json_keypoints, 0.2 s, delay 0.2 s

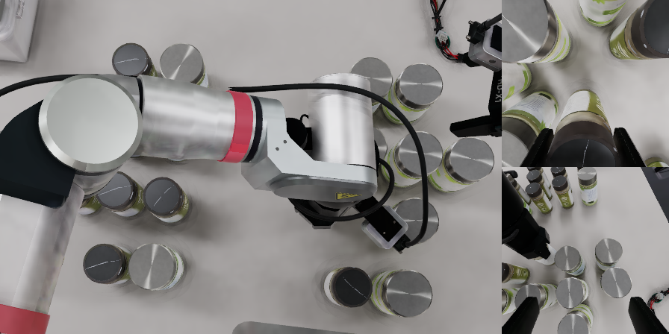R 428 -227 246, -1 64 -77, 98 -14 -13, 87. L 301 -86 121, -9 -11 -99, -80 60 0, 57. Camera 170 14 967, 18 2 -98, 12 -99 0
{"right": {"points": [428.8, -303.6, 337.9, 375.2, -219.0, 252.9, 480.1, -234.1, 238.9]}, "left": {"points": [311.8, -73.0, 239.5, 270.8, -62.9, 120.8, 332.2, -109.4, 120.6]}}

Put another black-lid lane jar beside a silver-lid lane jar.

{"right": {"points": [428.9, -303.7, 338.0, 374.9, -219.0, 253.0, 480.9, -234.3, 238.9]}, "left": {"points": [324.5, -48.2, 239.3, 289.6, -50.7, 120.4, 345.8, -76.2, 120.5]}}
